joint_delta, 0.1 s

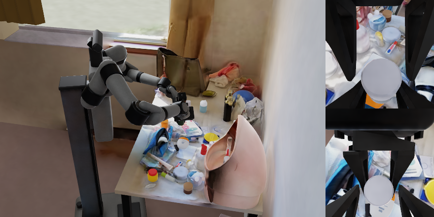R joints -56 56 -70 -110 34 13 -41, 398 -26 190, 0 71 -70, 100 1 1, 51. L joints -9 46 -30 -122 14 17 -54, 397 -18 153, 1 -88 -47, -100 -1 -1, 36. Camera 97 -1530 1287, 11 82 -56, 99 -13 0

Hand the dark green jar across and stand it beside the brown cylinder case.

R492518502491506496486503 L500500500500500500500490
